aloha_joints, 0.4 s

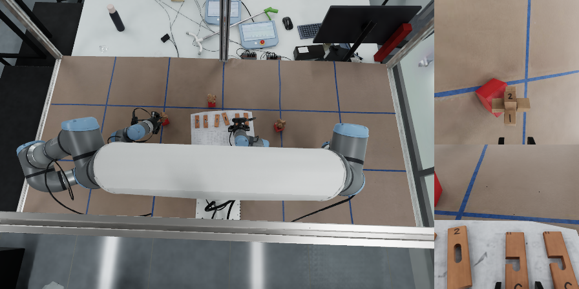R joints 16 -60 89 -68 61 73, 470 -115 28, 65 1 -76, 5 -100 4, 39. L joints -29 -82 -118 -134 -80 -158, 436 371 165, 57 -18 -80, 81 -1 58, 28. Camera -181 -4 1635, 30 1 -95, 3 -100 -1
[-0.509, -1.426, -2.061, -2.342, -1.396, -2.754, 0.32, 0.287, -1.046, 1.561, -1.178, 1.060, 1.273, 0.44]

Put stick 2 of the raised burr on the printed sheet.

[-0.509, -1.426, -2.061, -2.342, -1.396, -2.754, 0.32, 0.302, -1.061, 1.672, -1.271, 1.074, 1.263, 0.44]
